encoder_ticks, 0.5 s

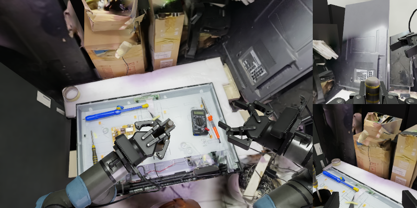R joints -74 -75 -136 8 111 -9, 488 -205 373, 74 57 -35, 61 -79 0, 87. L joints -84 -102 -130 43 23 12, 485 -27 352, 47 -88 -5, -88 -46 -6, 20. Camera 307 44 921, 41 -7 -91, -18 -98 0
1203,1193,504,2134,3312,1951,87,1094,884,567,2533,2310,2187,20

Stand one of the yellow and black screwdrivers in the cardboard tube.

1203,1193,504,2134,3312,1951,88,1097,826,551,2605,2308,2188,0
